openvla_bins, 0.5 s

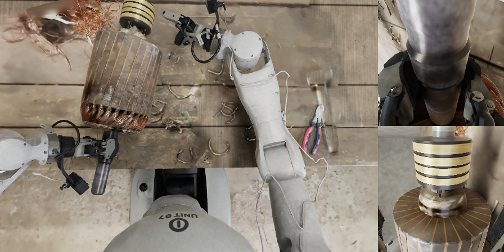R -59 -303 646, -88 -43 21, 20 7 98, 120. L -242 61 665, 68 4 74, -72 -15 67, 45. Camera 771, 4 -2 -100

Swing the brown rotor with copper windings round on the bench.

128 128 128 128 128 128 255 139 131 129 136 97 129 73
